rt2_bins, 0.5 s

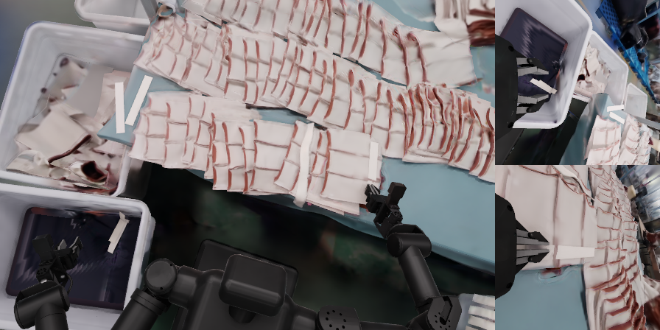R 507 -353 56, 65 28 -71, 19 -96 -20, 9. L -30 629 150, 51 29 -81, 50 -87 0, 45. Camera 151 39 1454, 21 6 -98, 31 -95 0

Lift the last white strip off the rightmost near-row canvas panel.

0 134 132 170 128 129 128 255 128 128 127 128 128 128 147
